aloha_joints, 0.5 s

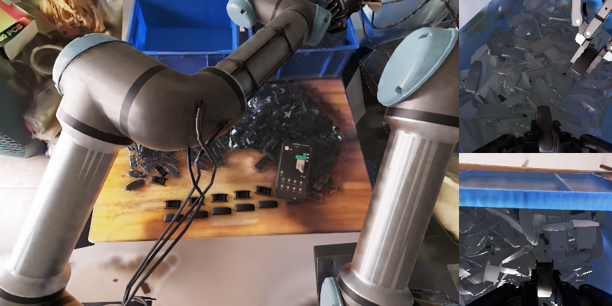R joints 75 -38 49 -92 -59 -108, 824 -246 113, -1 53 -85, -100 -2 0, 19. L joints 55 -34 46 -121 -95 -164, 812 -132 111, 21 -26 -94, -79 -62 -1, 19. Camera 69 66 753, 46 -3 -89, -3 -100 2
[0.955, -0.596, 0.805, -2.113, -1.665, -2.864, 0.22, 1.315, -0.662, 0.852, -1.599, -1.035, -1.886, 0.22]

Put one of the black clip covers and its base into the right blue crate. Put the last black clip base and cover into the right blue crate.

[0.955, -0.591, 0.814, -2.127, -1.665, -2.864, 0.00, 1.315, -0.657, 0.866, -1.614, -1.035, -1.886, 0.00]
